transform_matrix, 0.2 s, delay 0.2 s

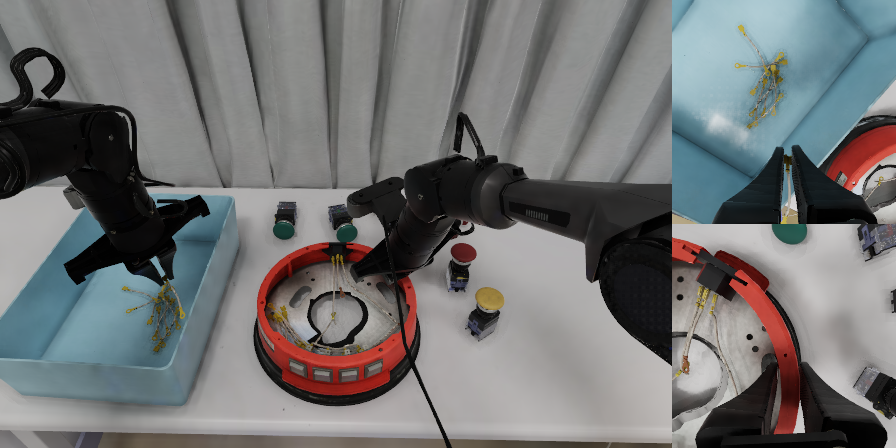R 452 -101 62, 32 12 -94, 47 -88 5, 18. L 391 203 130, 15 -3 -99, 59 -80 12, 6. Camera -2 -16 552, 75 0 -66, -1 -100 -1
right matrix: 0.824 0.468 0.319 0.452 0.456 -0.882 0.116 -0.101 0.336 0.050 -0.941 0.062; gripper: 0.018
left matrix: 0.791 0.592 0.153 0.391 0.603 -0.797 -0.033 0.203 0.103 0.118 -0.988 0.130; gripper: 0.006

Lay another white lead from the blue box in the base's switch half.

right matrix: 0.842 0.449 0.300 0.449 0.436 -0.893 0.111 -0.104 0.318 0.037 -0.948 0.057; gripper: 0.013
left matrix: 0.917 0.332 0.222 0.399 0.354 -0.933 -0.068 0.064 0.184 0.141 -0.973 0.127; gripper: 0.000
